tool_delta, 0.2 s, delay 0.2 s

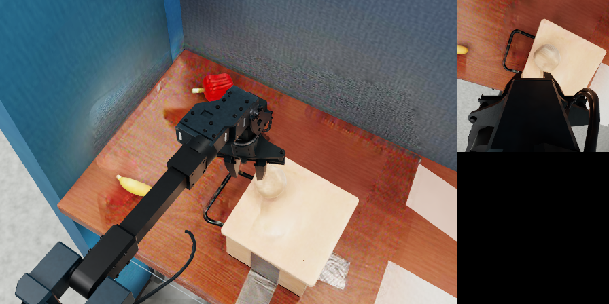R 27 683 370, 10 99 6, 98 -8 -18, 28. Camera 879, 0 87 50, 100 0 0

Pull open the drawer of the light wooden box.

R519461524500495463497
